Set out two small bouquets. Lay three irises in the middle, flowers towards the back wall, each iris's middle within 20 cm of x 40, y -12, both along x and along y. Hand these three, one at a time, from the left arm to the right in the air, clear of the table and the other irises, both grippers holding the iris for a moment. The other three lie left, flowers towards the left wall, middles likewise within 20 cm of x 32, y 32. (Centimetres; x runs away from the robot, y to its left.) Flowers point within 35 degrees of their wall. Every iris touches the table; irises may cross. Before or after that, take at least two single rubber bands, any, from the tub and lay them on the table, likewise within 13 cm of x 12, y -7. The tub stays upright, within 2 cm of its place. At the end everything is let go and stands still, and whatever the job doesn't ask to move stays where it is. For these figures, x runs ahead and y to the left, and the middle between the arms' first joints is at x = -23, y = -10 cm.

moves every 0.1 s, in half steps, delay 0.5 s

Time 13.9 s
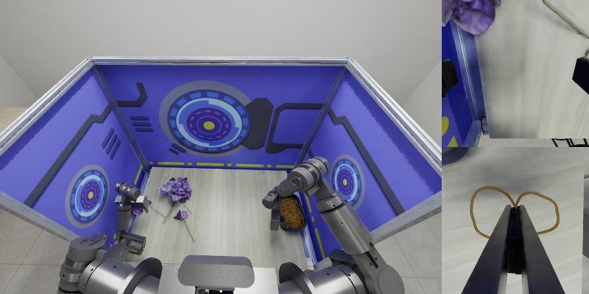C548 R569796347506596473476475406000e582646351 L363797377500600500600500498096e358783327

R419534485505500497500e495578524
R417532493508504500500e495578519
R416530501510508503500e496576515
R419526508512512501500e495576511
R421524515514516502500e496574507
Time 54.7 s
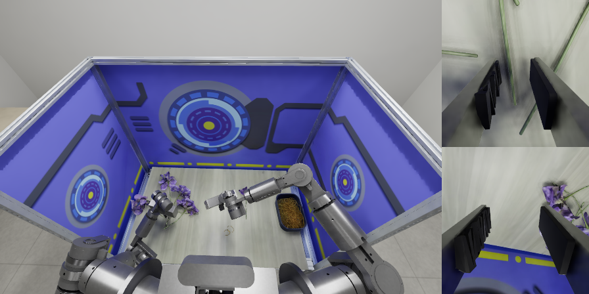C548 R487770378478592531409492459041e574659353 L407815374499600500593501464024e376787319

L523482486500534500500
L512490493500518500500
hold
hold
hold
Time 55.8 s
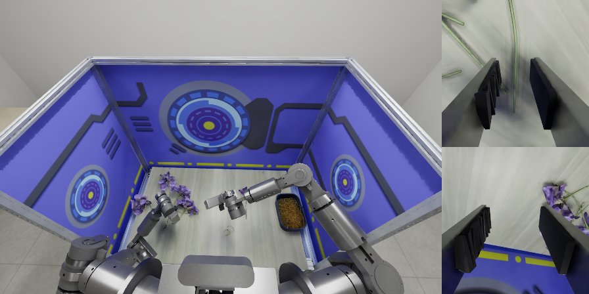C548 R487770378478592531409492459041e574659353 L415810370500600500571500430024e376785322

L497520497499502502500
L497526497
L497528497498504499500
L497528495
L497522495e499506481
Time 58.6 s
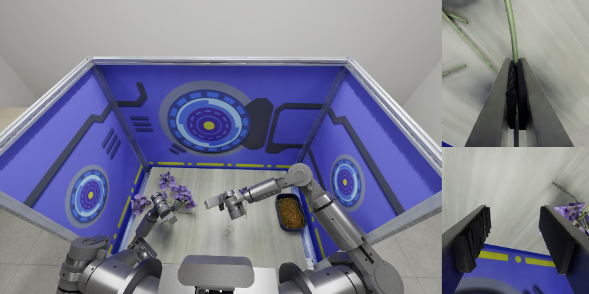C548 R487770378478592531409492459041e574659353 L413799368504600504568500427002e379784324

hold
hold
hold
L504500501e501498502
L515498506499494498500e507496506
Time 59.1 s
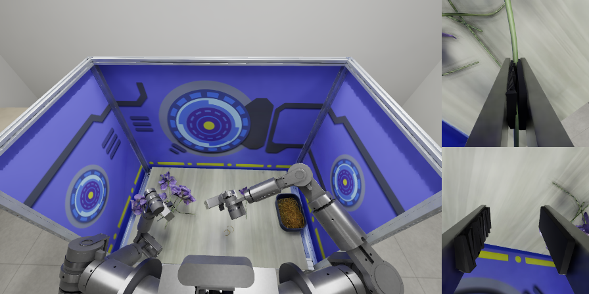C548 R487770378478592531409492459041e574659353 L414788368507599507568500427002e386780330

L527498514499488498500e512492510
L540498522499482498500e517488513
L551496525497478495500e522484517
L558496529497474495500e526482520
L566496531495470495500e529478523
L574494532495466495500e532474526
L577494535495464495500e534470526
L579494535495462495500e536468527
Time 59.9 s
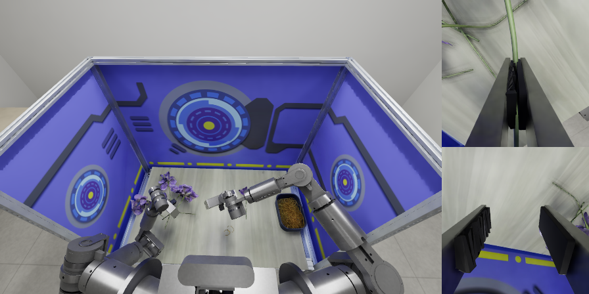C548 R487770378478592531409492459041e574659353 L423788372509599506578497437002e389778333

L580492533495460495500e536466527
L579492531493460496500e537464525
L577492530493458496500e537462525
L575492530495458495500e533464522
L568494526495462496500e532464520
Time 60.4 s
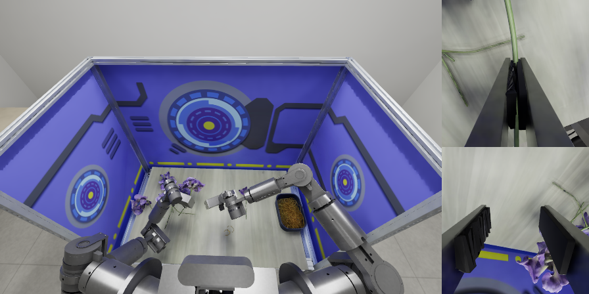C548 R487770378478592531409492459041e574659353 L443786382513599506594490468002e398771339

L562494524495464496500e530466519
L556492522497464497500e527468516
L546494520496468499500e523470513
L539494517497474497500e520474512
L530494513499478498500e514480508
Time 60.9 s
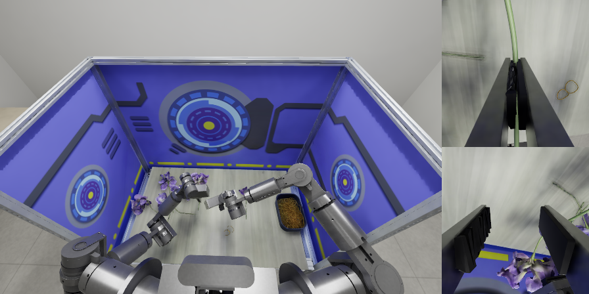C548 R487770378478592531409492459041e574659353 L464785390515599505598485508002e407761345

L520496510498484499500e511484505
L513498506500492500500e507490504
L506500502e502498501
hold
hold
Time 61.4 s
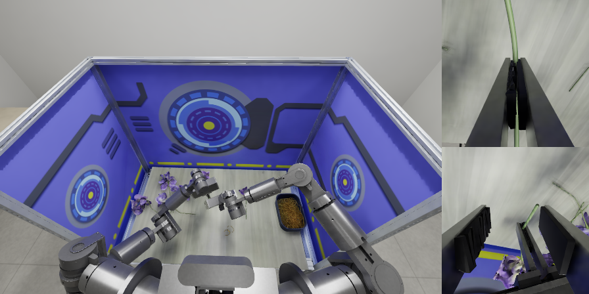C548 R487770378478592531409492459041e574659353 L476784395516599507591483537002e412754349

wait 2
R485510508500502500500e497532512
R462536531500510500500e485602529
R464564546499518498500e479650531
R488562534497518495500e485622516
R500532508496508499500e495552505
R499508498
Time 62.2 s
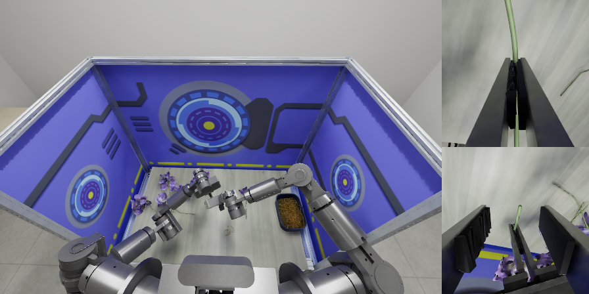C548 R485770379478592532409492460041e573665354 L478783396516599507590483540002e414753349

hold
hold
hold
R500500500500500500460
R500500500500500500460
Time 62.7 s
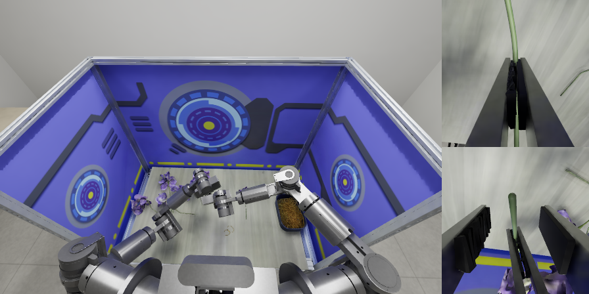C548 R481780387483593533405494470041e570685359 L478783396516599507590483540002e414753349

R500500500500500500486
hold
hold
hold
hold
hold
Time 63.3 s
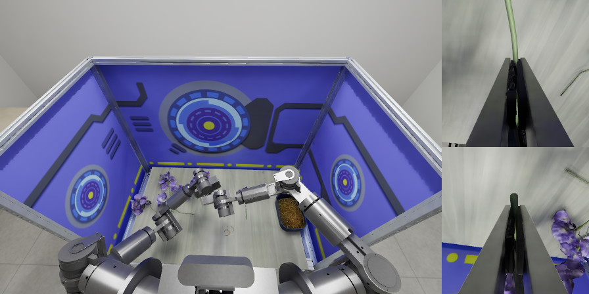C548 R481780387483593533405494469002e571685359 L478783396516599507590483540002e414753349

hold
hold
L500500500500500500525
L500500500500500500525
L500500500500500500507
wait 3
L488468499
L476438495
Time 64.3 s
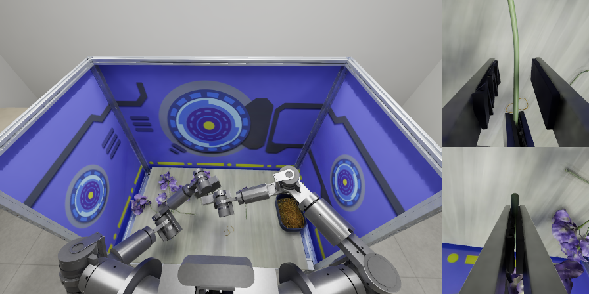C548 R481780387483593533405493470002e571685359 L478783396516599507590483541026e414752350

L459436499
L442444500
L466470501e476494518
L496494501e489496509
L498498501
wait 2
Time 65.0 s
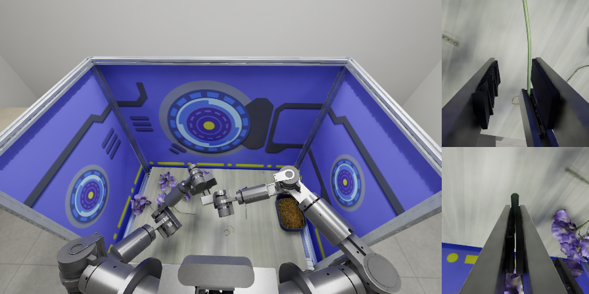C548 R481780387483593533405494470002e571685359 L469771395515599507590483540026e412750352

hold
R506510500500504500500e503510503
R526536503498514501500e517536513
R549566504493526504500e537566523
R566586502492536506500e551590525
R577598501492540506500e559604521
R580600498492542506500e561604513
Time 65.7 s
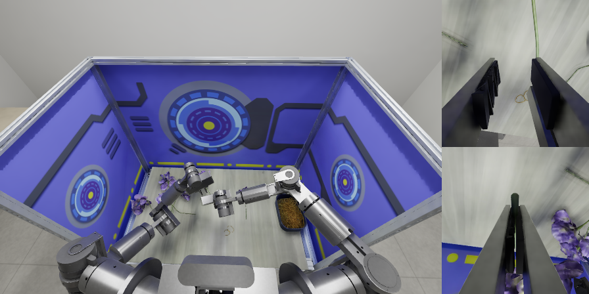C548 R482781387484593533405494471002e573689360 L468770395516599507590483540026e410749354

R576588495495540505500e559596506
R564568493496532505500e550576500
R539542495497520503500e534544499
R515516498500506500500e511516499
hold
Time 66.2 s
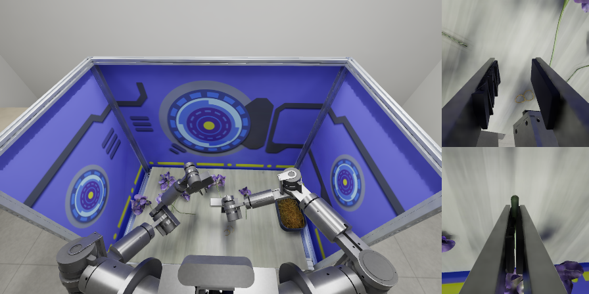C548 R499803388490594532401488505002e583707364 L468769395516599507590483541026e410749354

hold
hold
hold
L494512500498494499500e497510495
L473542501494474500500e491534479
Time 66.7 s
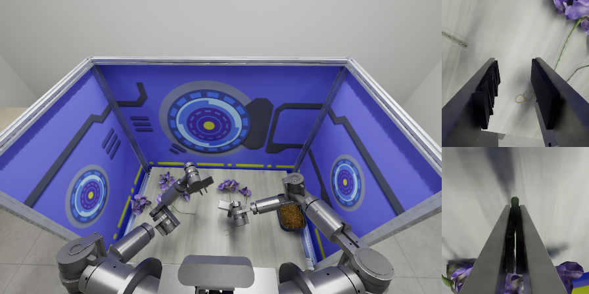C548 R508813387493594533403486520001e591721364 L468769395516599507590483541026e410751353

L447578497489448501500e483562458
L424606491487430502500e476582439
L404622479486422506500e471588425
L391626467485420510500e469584418
L391614459486426513500e471572421
L410590460490442512500e475554435
L444554471493466509500e485530458
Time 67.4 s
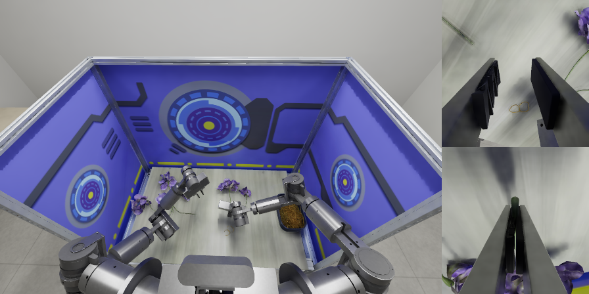C548 R509813387493594533403486520001e591721364 L457784395512599506569487572026e407760345

L479520488497488503500e496510486
L499504498
hold
hold
hold
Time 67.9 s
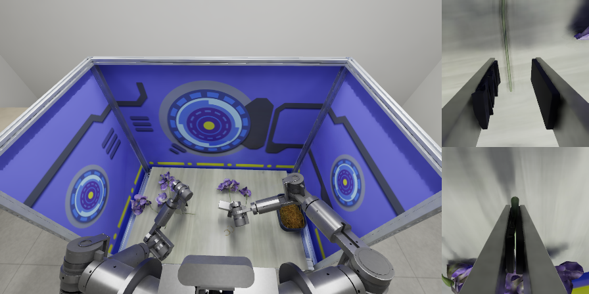C548 R509813387493594533403486520001e591721364 L432810386500600500516500599026e400777329

L500512500
L501524498
L499526498
L499528498
L499528498
L499516498
L501516498
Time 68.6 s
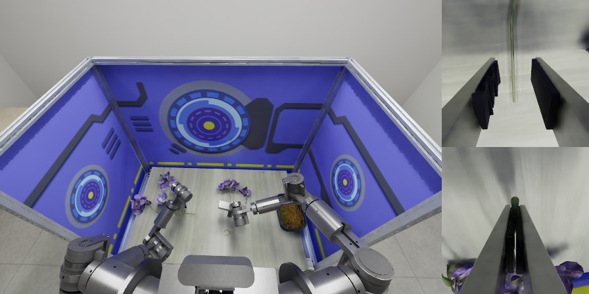C548 R509813387493594533403486520001e591721364 L432813386500600500515500599026e399779326

L500526500
L499528498499498502500
L499526498
R500512500 L501520498
R500524500 L500514500
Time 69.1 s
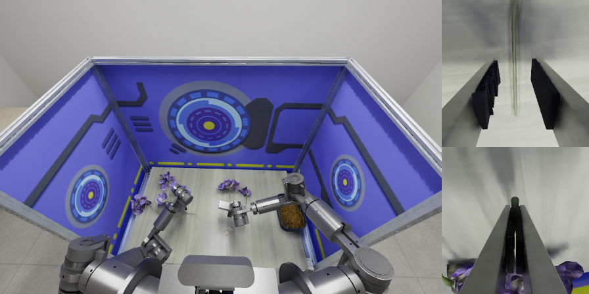C548 R509813387493594533403486520001e591721364 L432819386500600500515500599026e398781324

R501516498 L500508500
R501516498
R500524500
R501516498
R501504498498500499521 L500500500500500500475
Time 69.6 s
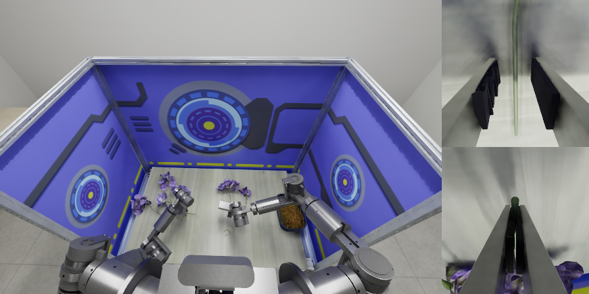C548 R509816387493594533403486520001e591722364 L432826386500600500514500599026e397782322

R498502499498500501521 L500500500500500500475
R499466489499500502506 L500476500
R502430480 L500450500501500504500
R484418485502486499519 L501442502
R466418488505472497519 L501442502501500502500
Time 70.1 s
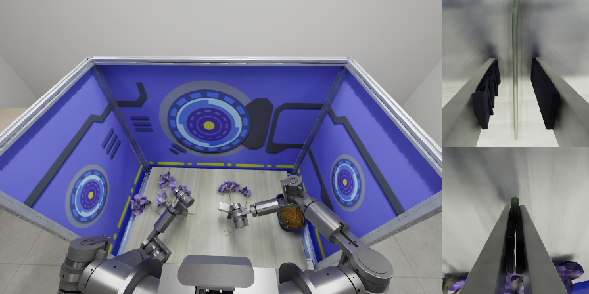C548 R509819387493594532403486520015e591723363 L432826386500600500514500599002e397782322

R459420490505468497500 L501444502501500504500
R459424492504468499500 L503444503
R459426492504470499500 L501442502501500504500
R459424492505470497500 L501442502
R459424492505468497500 L503442503501500502500e508476531
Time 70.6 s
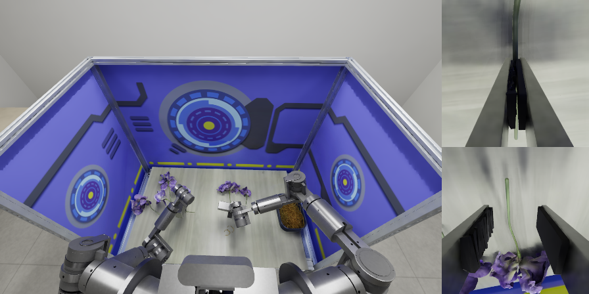C548 R506803383490594532401487510041e591715365 L431814385497600500514501599001e400779326

R459426492504468499500 L501444502503500505500e508476531
R476458495504484501500 L499468504
R494490500 L502492501
L502500501
hold
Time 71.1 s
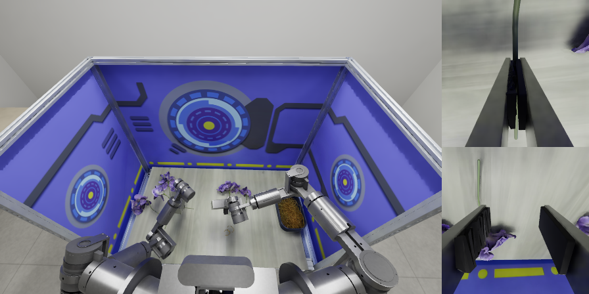C548 R495783380483593532403489479041e587702366 L432799385493600500514501599001e404774332

hold
hold
R489482495501490498500e494508498
R472452490503478497500e487528494
R471448492502478499500e487532494
